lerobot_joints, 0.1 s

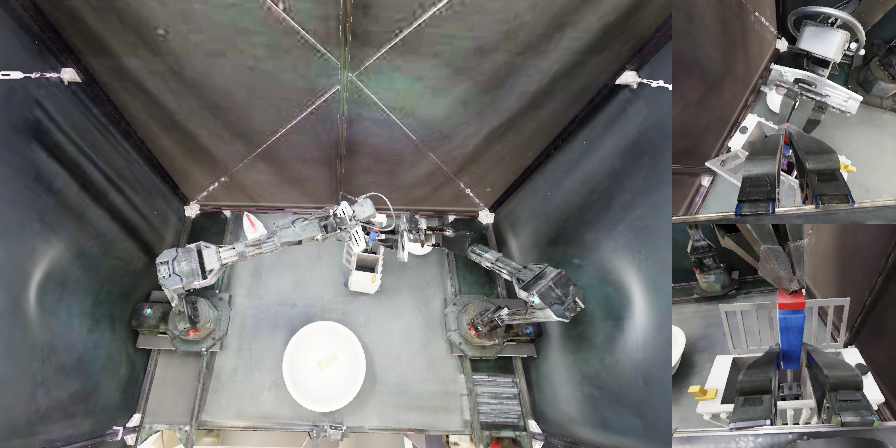R joints -55 -8 46 106 48 -129, 240 -113 215, 14 95 -27, 99 -14 -1, 22. L joints 23 16 -11 4 29 -2, 241 -103 288, 32 -77 -55, -93 -38 -1, 0. Camera -166 17 1135, 44 0 -90, 2 -100 1
{"right_j1.pos": -55.0, "right_j2.pos": -7.8, "right_j3.pos": 45.6, "right_j4.pos": 106.2, "right_j5.pos": 48.2, "right_j6.pos": -129.0, "right_grip.pos": 29, "left_j1.pos": 23.2, "left_j2.pos": 16.2, "left_j3.pos": -10.8, "left_j4.pos": 3.6, "left_j5.pos": 29.1, "left_j6.pos": -2.1, "left_grip.pos": 0}

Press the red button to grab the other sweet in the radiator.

{"right_j1.pos": -55.1, "right_j2.pos": -6.1, "right_j3.pos": 46.4, "right_j4.pos": 108.6, "right_j5.pos": 49.5, "right_j6.pos": -131.9, "right_grip.pos": 0, "left_j1.pos": 23.1, "left_j2.pos": 17.1, "left_j3.pos": -9.4, "left_j4.pos": 4.1, "left_j5.pos": 28.3, "left_j6.pos": -2.8, "left_grip.pos": 0}
